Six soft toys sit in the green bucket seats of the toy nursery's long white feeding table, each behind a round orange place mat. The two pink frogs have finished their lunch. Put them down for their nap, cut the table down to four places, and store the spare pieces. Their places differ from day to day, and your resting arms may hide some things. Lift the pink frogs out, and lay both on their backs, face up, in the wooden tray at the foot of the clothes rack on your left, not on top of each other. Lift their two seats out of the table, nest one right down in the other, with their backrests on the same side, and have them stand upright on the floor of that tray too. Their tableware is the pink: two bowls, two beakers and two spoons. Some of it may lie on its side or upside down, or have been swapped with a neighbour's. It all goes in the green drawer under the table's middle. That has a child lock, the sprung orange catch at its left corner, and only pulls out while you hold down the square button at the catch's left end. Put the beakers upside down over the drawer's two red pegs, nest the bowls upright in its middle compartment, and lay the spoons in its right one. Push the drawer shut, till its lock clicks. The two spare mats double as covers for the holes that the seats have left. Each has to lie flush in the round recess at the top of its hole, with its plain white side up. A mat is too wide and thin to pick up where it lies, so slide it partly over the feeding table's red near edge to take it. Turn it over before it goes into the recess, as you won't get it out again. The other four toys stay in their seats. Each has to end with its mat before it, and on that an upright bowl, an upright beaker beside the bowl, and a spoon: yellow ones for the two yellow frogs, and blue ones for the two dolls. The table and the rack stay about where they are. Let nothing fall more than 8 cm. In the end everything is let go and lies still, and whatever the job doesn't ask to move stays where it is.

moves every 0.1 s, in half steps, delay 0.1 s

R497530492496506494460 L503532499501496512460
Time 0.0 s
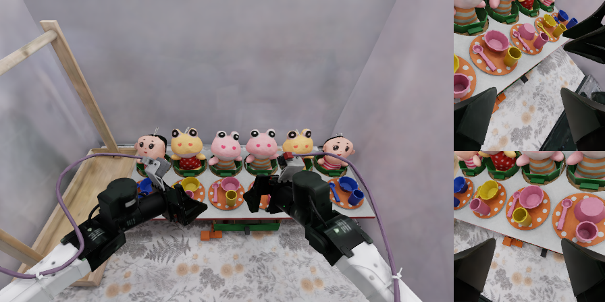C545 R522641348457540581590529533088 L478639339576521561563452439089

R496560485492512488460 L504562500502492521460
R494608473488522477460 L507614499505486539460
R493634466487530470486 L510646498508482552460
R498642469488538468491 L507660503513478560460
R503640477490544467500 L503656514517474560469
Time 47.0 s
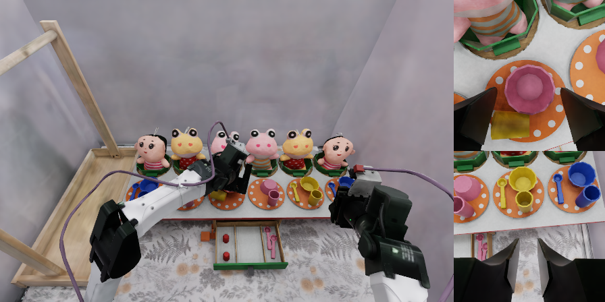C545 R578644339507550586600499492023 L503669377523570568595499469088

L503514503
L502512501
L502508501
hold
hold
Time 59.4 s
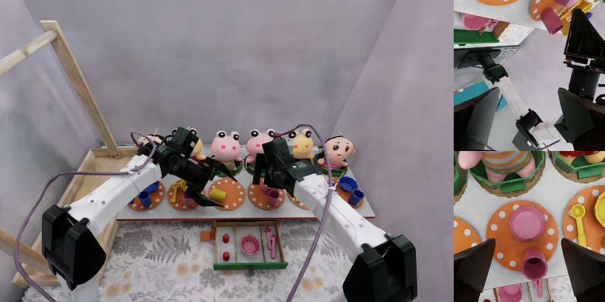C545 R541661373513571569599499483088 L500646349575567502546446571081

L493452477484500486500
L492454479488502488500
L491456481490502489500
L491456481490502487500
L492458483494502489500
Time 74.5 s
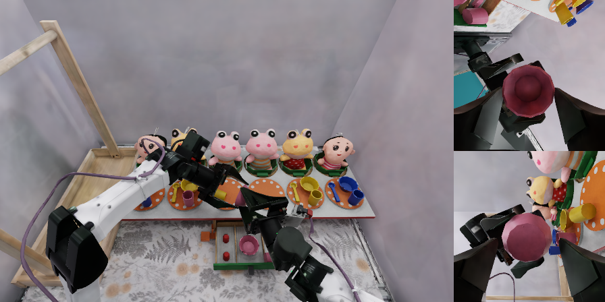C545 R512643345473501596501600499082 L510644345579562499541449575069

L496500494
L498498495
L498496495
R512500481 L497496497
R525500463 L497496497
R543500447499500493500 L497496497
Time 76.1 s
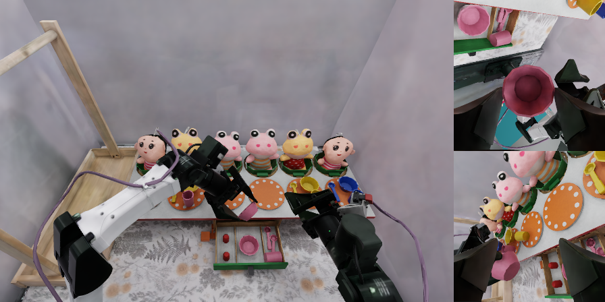C545 R550640339487526596561578487082 L514648336565576507568438539069

R585522491475470404500 L515590515576534551490
R586512492478472405500 L517592516578534552490
R585508496481474409500 L518594519579534550490
R578504497485478419500 L516590524576530546490
R572500499487482429500 L515580531573526543490
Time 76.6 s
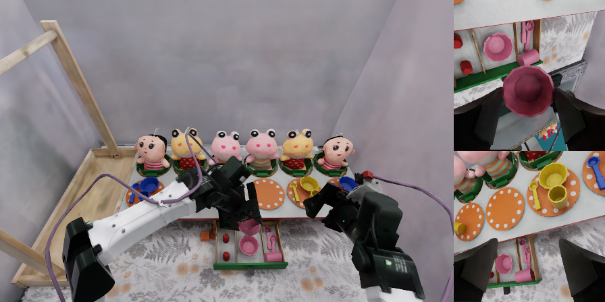C545 R568644339498546589593532485082 L517660331549584524587450498069

R559494500493486442500 L516578533576528540490
R549488502495488452500 L521576531581530540490
R532484501499492467500 L520584529577528538490
R523482503501496478500 L522574529575526533490
R514482502503500488500 L523560538564518524490
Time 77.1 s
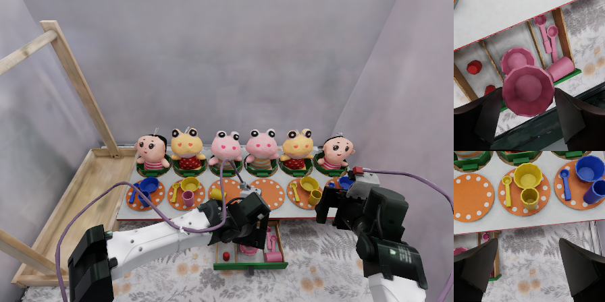C545 R576646339505551586600503492082 L519676327537582543591478464069

R510482502503502493500 L518554543556512518490
R510482502 L516534544544504510490
R507482503 L513526541532498507490
R507484503 L510520533524496506490
R505490502 L507518529517494505490
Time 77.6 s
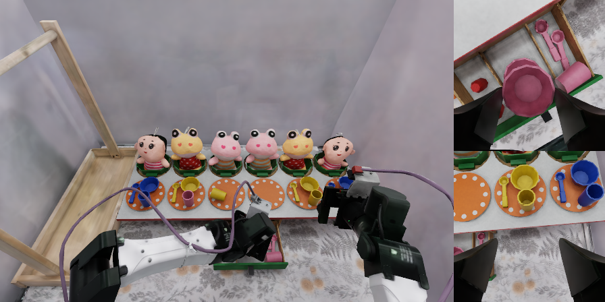C545 R577644339506550586600500493082 L520682329537574556587493451069

R504498502 L505522524515494506490
L504524521512494507490
L501522518510494507490
L499514513509496504490
L499500508506496501490
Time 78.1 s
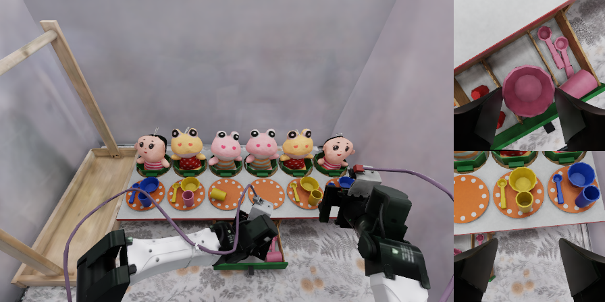C545 R578644339507550586600499492082 L521685331534572560588498452069

L499494506
L499494502
L498496499
L499496497
L501496498
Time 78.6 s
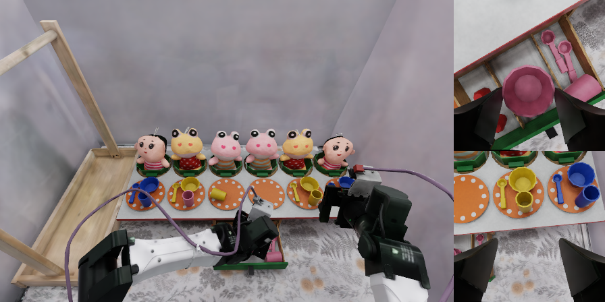C545 R578644339507550586600499492082 L521685333533571563589500454069

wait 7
L501518494
L500538491
L500552491
L501560492
L506542496
L511530500
L508524501
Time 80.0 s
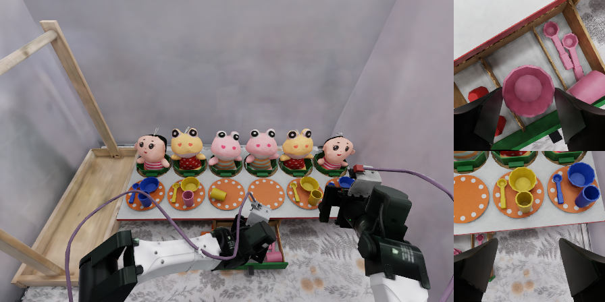C545 R578644339507550586600499492082 L520690332533571562588500453069

L504522500
L503524499
L501526498
L501524498
L499518497
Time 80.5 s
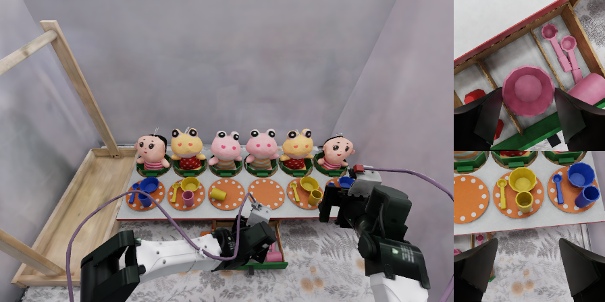C545 R578644339507550586600499492082 L521691332534570563588499453069

L501506498
hold
hold
hold
R498500499499500502476 L501500498500500500514
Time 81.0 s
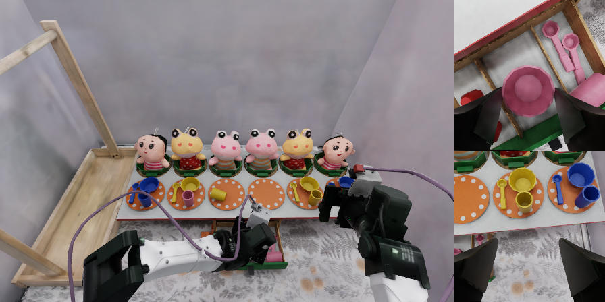C545 R578644339507550586600499492082 L521693332533571562589499454069

R498500499500500500476 L501500498500502500513
R500500500500500500483 L501500498500502500513
hold
hold
hold
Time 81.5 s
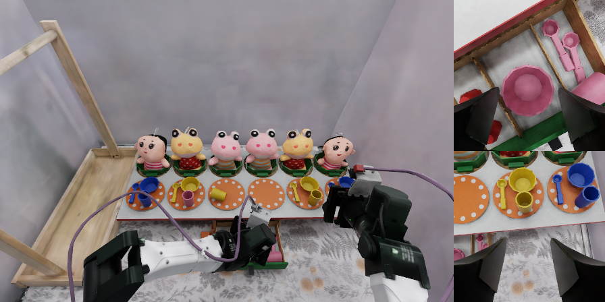C545 R578644339507550586600499492059 L521693331534571562588499453081

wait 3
R479518489490496502500 L497468497
R459536478482494507500 L495438496
R430568461467490512500 L490412493504504495500
R409596445453486517500 L489386491508508491500
R395620430442488518500 L482380492516516479500
R394634418435490519500 L475394491520522474500
R397630416436494518500 L463416490527532468500
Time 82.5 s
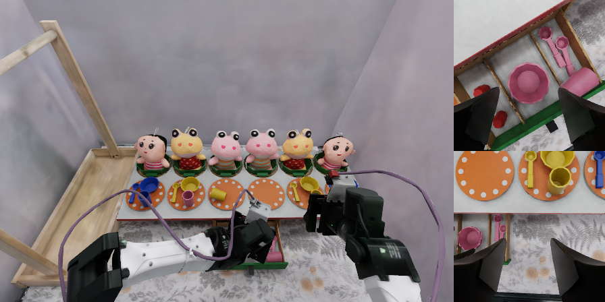C545 R562654334493564577600505505059 L519682330539568563587497450081

R407626418436496516500 L463424495535540461500
R423610427442500512500 L466412498541548450500
R435594434450502509500 L469388506549552438500
R452572446460504506500 L477366507553558429500
R464558453469504506500 L478356501556562426500
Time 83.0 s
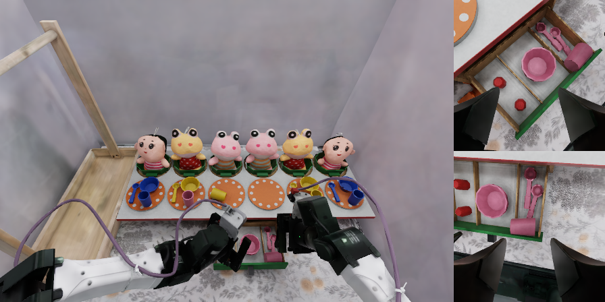C545 R544673323481584551598516511059 L506676326564548559571490431081

R481538468479504504500 L481360494557562429500
R492526474484504502500 L480366485558562434500
R495518481489502500500 L485378478552558442500
R497516481491502500500 L485390474548552449500
R497514481492500499500 L491404472540542459500
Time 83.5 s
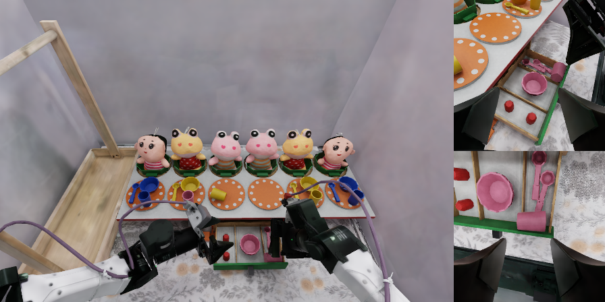C545 R540678320480587545598519508059 L499661328590508544545489411081

R499514482492500499500 L492420473534534467500
R500512485492500499500 L496444479523524477500
R502510486494500499500 L497464486515516487500
R503508488494500499500 L499482493508510492500
R504506491 L497492497502506496500
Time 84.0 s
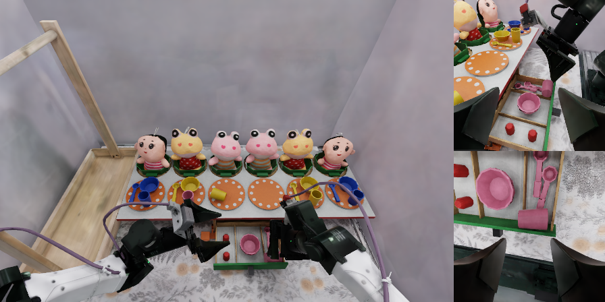C545 R540679319480588543598519507059 L498650324595487529528498404081

R502502496 L497496501
L496498505
L496500505
hold
hold
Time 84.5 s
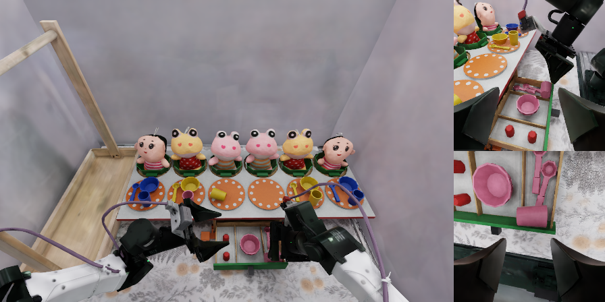C545 R540680318480589541598519507059 L498650324595486527527498404081

hold
hold
R497514507502498496500
R494530513502498495500
R493542516503498493500
R491544520505496493500
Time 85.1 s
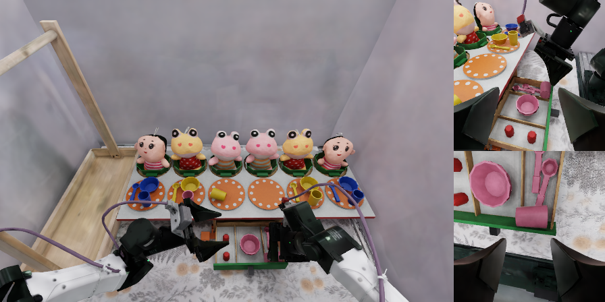C545 R540683318481590539598518507059 L498650324595486526526498404081

R491534525509498495500
R492528527511500496500
R494524524512500499500
R493522521512500499500
R494522519509502500500
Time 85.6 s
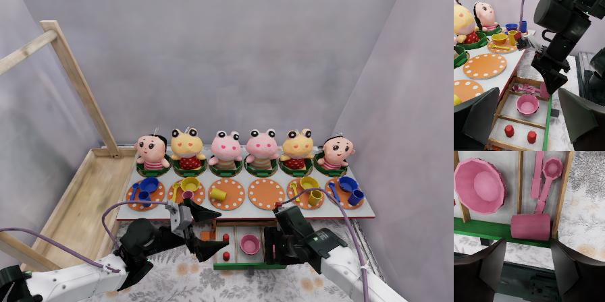C545 R539690319482591538598515509059 L498650324595486526526498404081

R493522516507502499500
R496516514507502499500
R498510510505502498500
R500502509505502498500
R501500507
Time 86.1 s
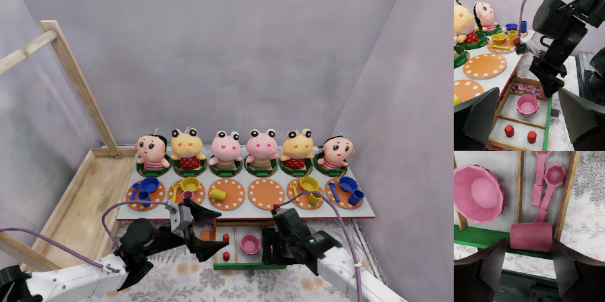C545 R538693320482590539598516509059 L498650324595486526526498404081

R501500507
R501500507
R499500506
R500500504
R500500504
hold
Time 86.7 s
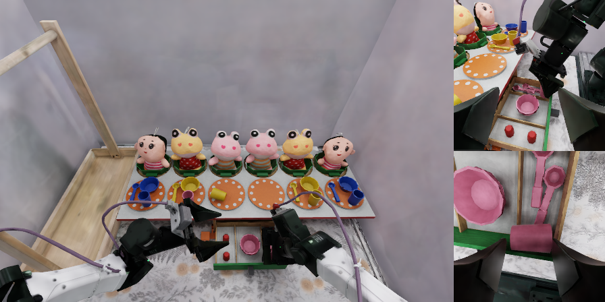C545 R538694320483590541599514509059 L498650324595486526526498404081

hold
hold
hold
hold
R501500498500500500460
R501500498500500500460
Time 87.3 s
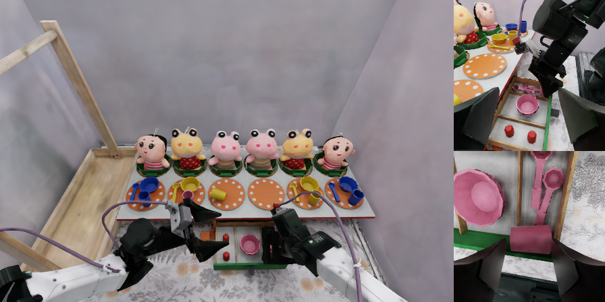C545 R538693321483590541599514509054 L498650324595486526526498404081

R501500498500500500460
R500500500500500500460
R501500498500500500460
hold
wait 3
R504476502 L500500500500500500478
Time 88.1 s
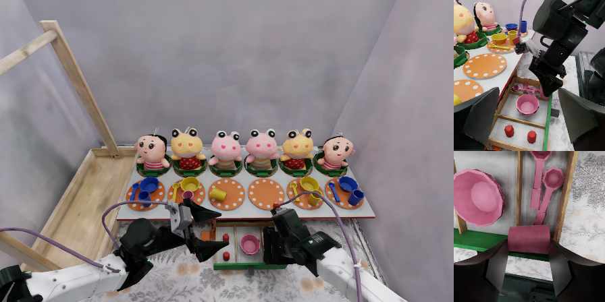C545 R538694321484589541599514508050 L498650324595486526526498404081

R507454503 L500500500500500500478
R504428506498498505490 L500500500500500500484
R498404510498496510490
R475402513494492528490
R451410511491486544490
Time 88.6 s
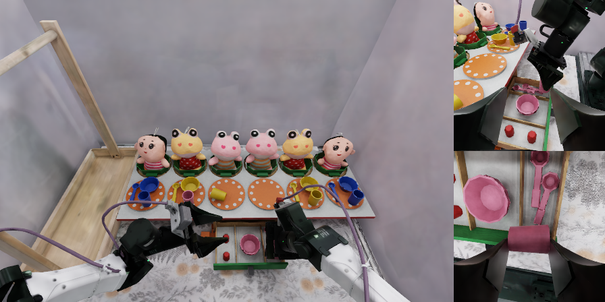C545 R538685323482589542598517507050 L498650324595486526526498404060

R428412510487480560490
R410410511484476572490
R397400516485474579490
R392390518487474584490
R393388519490476583490
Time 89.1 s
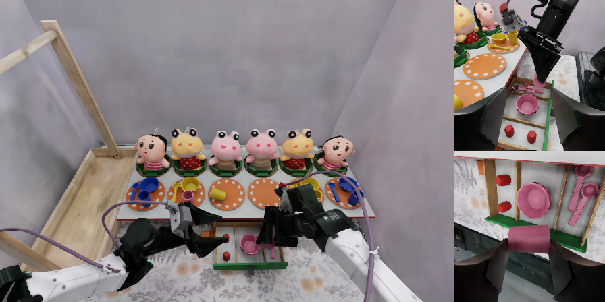C545 R528673326452581533588548509050 L498650324595486526526498404060

R399386521492478582490
R415396520495480570490
R430404520499484561490
R453422517502488545490
R469436515506490531490
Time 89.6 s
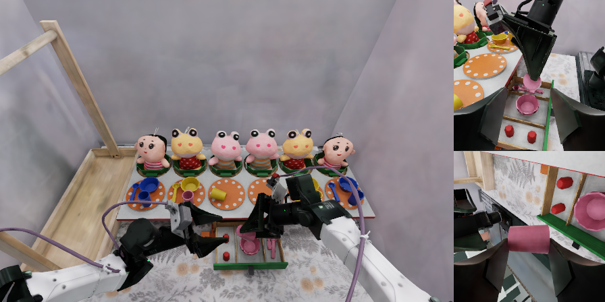C545 R513662328424561523564576509050 L498650324595486526526498404060

R482450512506492520490
R487460510506494516490
R489462510505494513490
R492462509508494512490
R493468510507496510490
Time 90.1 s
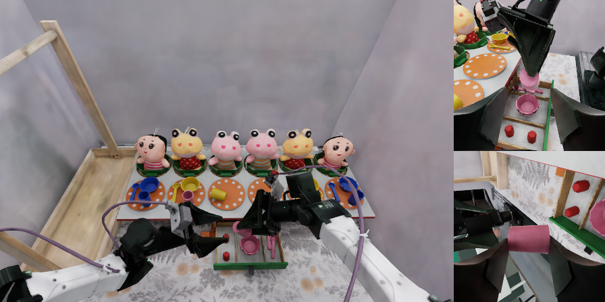C545 R511658329419555521558581510050 L498650324595486526526498404060

R496480505506496507490
R497492501
hold
hold
hold
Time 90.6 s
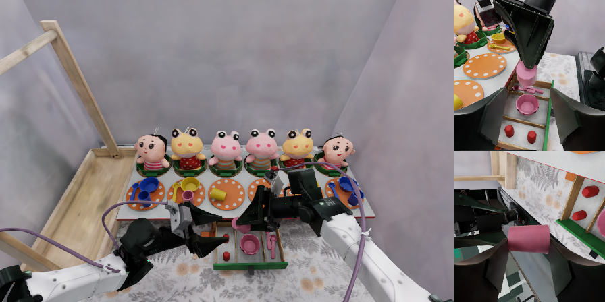C545 R510654329416551521554583513050 L498650324595486526526498404060

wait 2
L520500509
L539500515
L555498520
L564478524503500497500
L557462519508500492500
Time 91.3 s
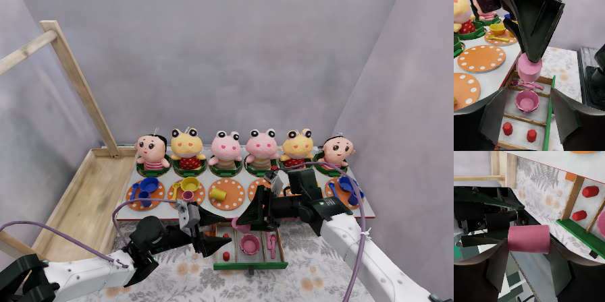C545 R510654329416551521554583513050 L502655326596491527526494404060

L552460516510498491500
L535470511508498492500
L524472506510498493500
L514466504510498493500
L512460503510500491500
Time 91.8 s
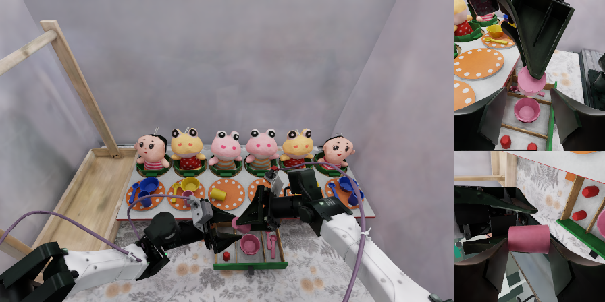C545 R510654329416551521554583513050 L508655329596492527526494404060

L513460501510500491500
L513460501510500491500
L511464500510500493500
L507476499507500494500
L503488499
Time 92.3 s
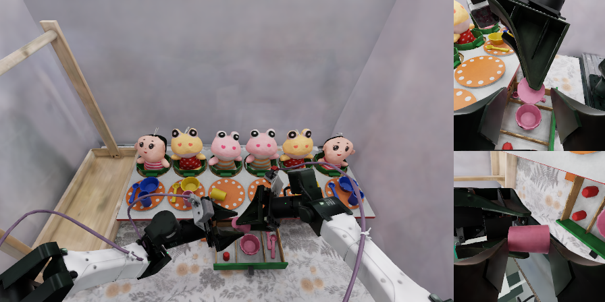C545 R510654330416551521554583513050 L509652329596488527526496404060

L500494500
hold
hold
hold
L498500499500500500460
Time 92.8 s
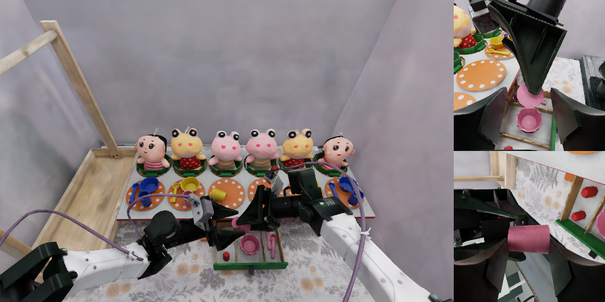C545 R510655330417551521554583513050 L510650329595487527526497404060

L498502499500500500460
L498502499500500500460
L497502501500500500466
L497502501500500500466
L497502501500500500466
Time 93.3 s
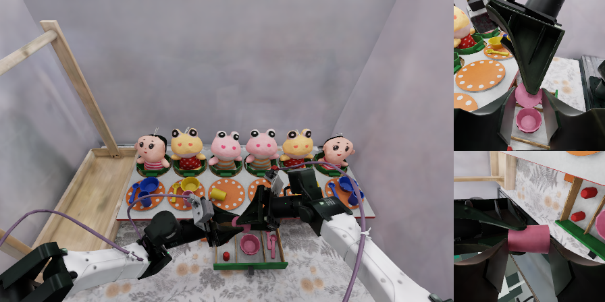C545 R510655330417551522554583514050 L510650329596487526526497403034

hold
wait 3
R499500497498500499517
R499500497498500499517
R499500497498500499517
L501504498
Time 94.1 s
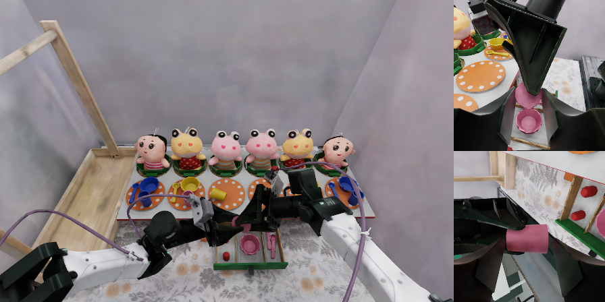C545 R510655329417551521554583513065 L510650329595486526526498403034

L501506498
L501508498
L500508500
L500506500
L500508500
R519488497 L501508498
R538478493 L500506500
R564468489504504495500 L500506500
R579464480508504492500 L499506502
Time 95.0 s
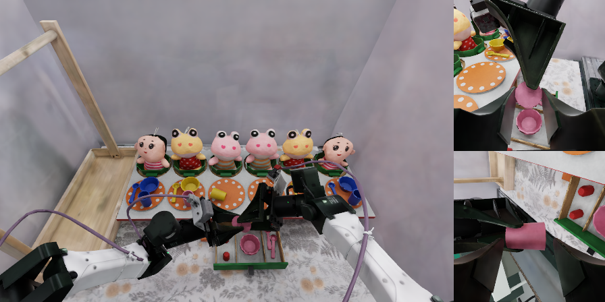C545 R513653331418552523556582512066 L510649329595485526526498403034

R586470479515506480500 L495524507493494512490
R588478479522510470500 L491542511491490520490
R601490490528518456500 L484572521484482537490
R616500499533526445500 L476586531482474547490
R631504510539534436500 L471596537480468555490
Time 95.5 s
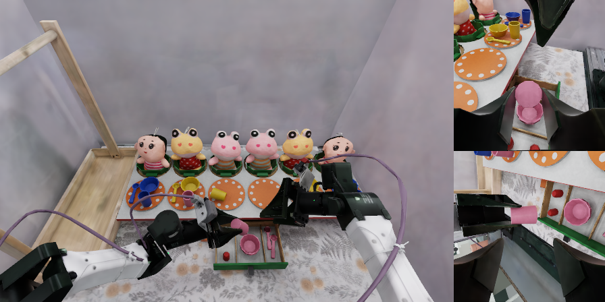C545 R530647332429559539568572515066 L509657330595497530530495405034

R638504515540536433500 L469598541481466559490
R641504518541538431500 L474584539483470554490
R643502521540540428500 L478572534487474549490
R640502524539538430500 L481562529489478541490
R636506529538538434500 L486556522491482535490
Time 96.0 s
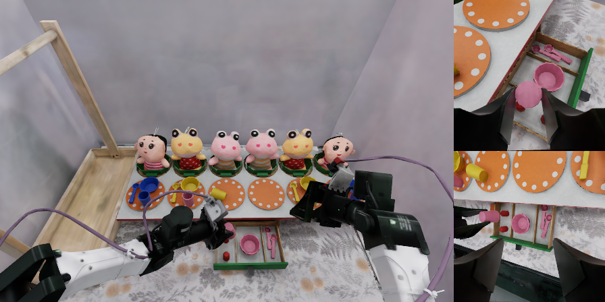C545 R554644334466564569592538510066 L503675336584531544548496412034

R622510530532534442500 L491532516495488522490
R610508528530530447500 L500506511500494511490
R588502528526524457500 L507490510
R573500523522520464500 L511480509
R549498517516512474500 L513476510505500498490
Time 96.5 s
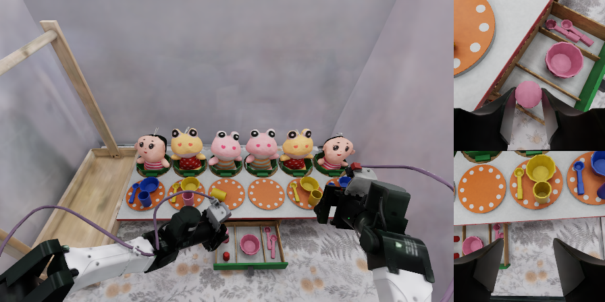C545 R573644338499556583600508496066 L500683337576545547554498416034

R533502514510508482500 L515476511505500498490
R520504509507504490500 L514478508506500496490
R515510506503504493500 L509488504
R511512505502504495500
R510514502
